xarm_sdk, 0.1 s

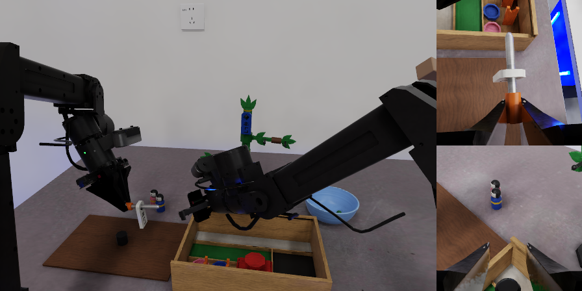R 361 105 115, 63 60 -49, 70 -72 2, 34. L 279 245 144, -20 -50 -84, -98 1 22, 13. Camera -195 -17 478, 92 14 -38, 15 -99 0
right.set_servo_cartesian([361.3, 105.0, 114.6, 177.9, -60.6, 45.9])
right.set_gripper_position(327)
left.set_servo_cartesian([279.2, 245.3, 144.2, 165.3, -29.5, -83.3])
left.set_gripper_position(129)

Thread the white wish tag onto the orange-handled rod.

right.set_servo_cartesian([405.3, 91.1, 121.1, 175.8, -63.5, 29.2])
right.set_gripper_position(330)
left.set_gripper_position(0)
